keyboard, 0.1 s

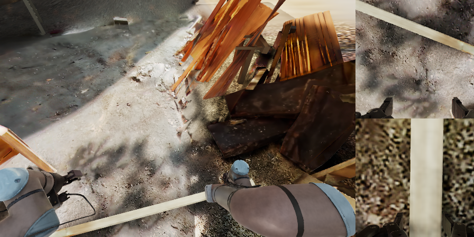R 307 1079 368, 0 100 -1, 25 -1 -97, 62. L -448 698 260, -12 93 34, -83 10 -55, 87. Camera 1130, 0 75 66, 100 0 0

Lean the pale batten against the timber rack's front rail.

R> x41 L> d3 f14 s2 k1 q4 l1
